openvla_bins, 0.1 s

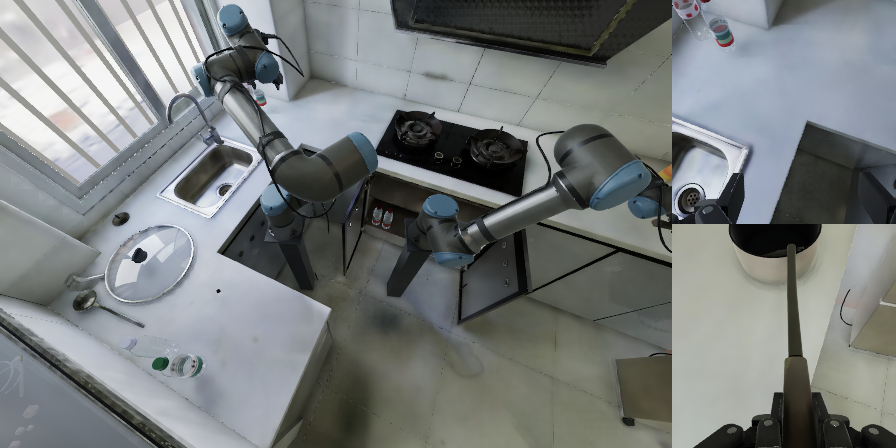R 1238 14 933, 59 44 68, -9 87 -49, 24. L -265 -524 980, 4 3 100, 100 5 -4, 87. Camera 977, -3 -52 -85

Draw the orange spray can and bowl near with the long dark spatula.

124 127 129 128 128 128 0 128 128 128 128 128 128 254
